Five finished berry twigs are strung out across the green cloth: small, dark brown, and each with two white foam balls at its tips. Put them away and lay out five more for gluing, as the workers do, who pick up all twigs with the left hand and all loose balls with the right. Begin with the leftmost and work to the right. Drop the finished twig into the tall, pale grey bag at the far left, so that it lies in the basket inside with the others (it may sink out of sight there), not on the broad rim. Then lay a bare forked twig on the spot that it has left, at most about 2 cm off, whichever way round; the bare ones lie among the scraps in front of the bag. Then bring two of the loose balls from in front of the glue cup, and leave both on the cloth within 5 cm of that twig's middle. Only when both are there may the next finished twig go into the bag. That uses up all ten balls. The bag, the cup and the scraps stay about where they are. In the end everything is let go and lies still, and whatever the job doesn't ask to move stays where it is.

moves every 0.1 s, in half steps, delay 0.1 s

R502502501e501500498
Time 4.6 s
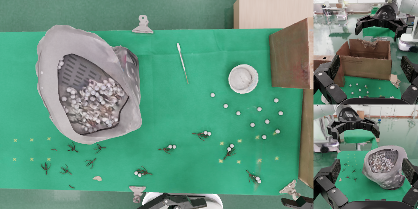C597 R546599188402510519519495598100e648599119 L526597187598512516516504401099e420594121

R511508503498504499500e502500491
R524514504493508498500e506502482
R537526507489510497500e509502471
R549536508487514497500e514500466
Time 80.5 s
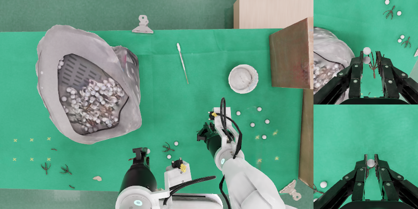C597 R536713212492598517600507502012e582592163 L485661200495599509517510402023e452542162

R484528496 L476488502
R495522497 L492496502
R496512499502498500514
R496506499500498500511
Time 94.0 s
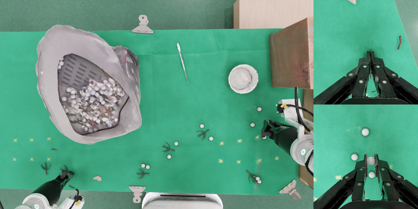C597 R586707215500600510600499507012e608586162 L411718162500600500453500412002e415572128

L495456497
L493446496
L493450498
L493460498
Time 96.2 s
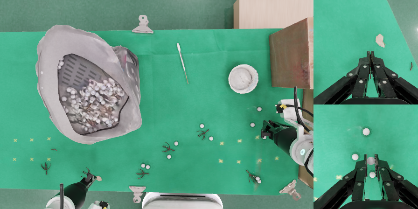C597 R586707215500600510600500507012e608586162 L441704166504600494446497416002e420564137

L649496518491518498499
L651496520494520500499
L649498518496522501499
L649500520499520502499
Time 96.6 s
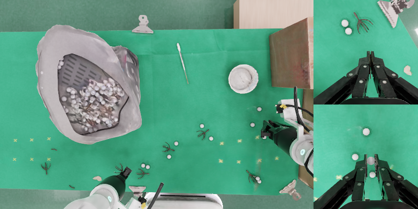C597 R586707215500600510600500507012e608586162 L470703169504599488438493422002e437566154

L649502520505520503499
L649502520509522502499
L649504518512522499499
L649506520516520498499
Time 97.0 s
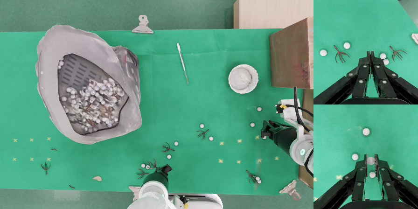C597 R586707215500600510600500507012e608586162 L498704173500600491429494430002e460568166

L651508518517520496499
L652510514519520493499
L641516512513518495499
L635518512505518497499e612540486
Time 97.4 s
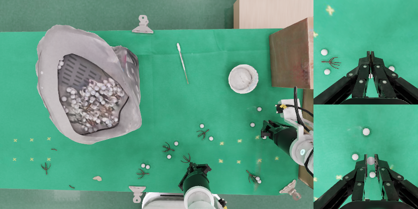C597 R586707215500600510600500507012e608586162 L527705178503600503421504438002e482570169

L620520511500510498499
L608522504500506498499
L589526501500506500499
L580528497
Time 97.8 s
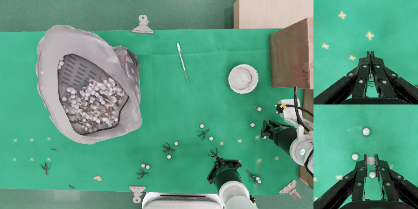C597 R586707215500600510600500507012e608586162 L549710182504600505417506445002e502577165

L557530496
L544530493498502499499
L523524494
L515520492
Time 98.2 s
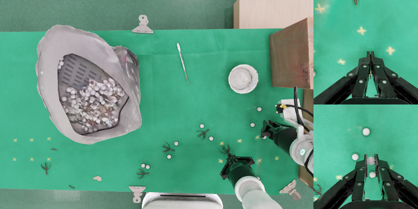C597 R586707215500600510600500507012e608586162 L559715182504600505415506447002e514584158

L509514494500500498525
L507508494500500498525
L503504497500500500520
L500502500500500500506
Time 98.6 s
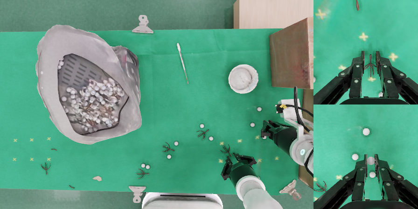C597 R586707215500600510600500507012e608586162 L560718182504600505416506447022e516586157

hold
L503500497
hold
hold
